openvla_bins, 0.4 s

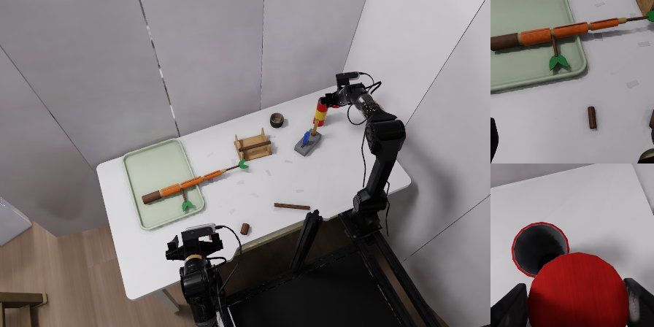R 368 -259 1457, -5 -6 100, 99 -15 4, 59. L -156 223 1094, -14 -34 93, 98 -18 9, 100. Camera 1292, -1 -53 -85

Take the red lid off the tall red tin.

140 168 140 128 128 124 124 128 128 128 128 128 128 255
